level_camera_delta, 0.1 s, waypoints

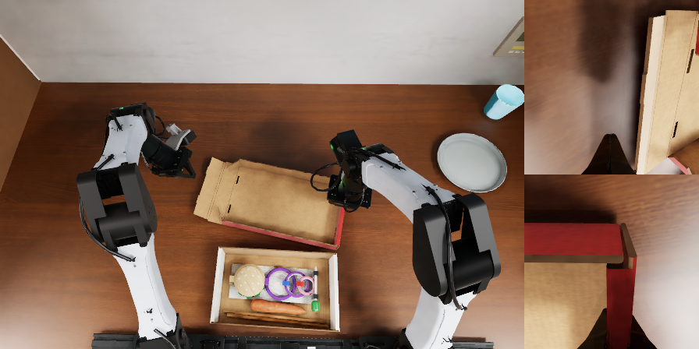R 202 842 307, 1 100 1, 97 0 -23, 9. L -199 824 383, 51 85 -10, 83 -52 -19, 0. Camera 868, -1 91 42, 100 1 0

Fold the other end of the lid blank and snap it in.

R500500500500500500493 L531519489494502496500
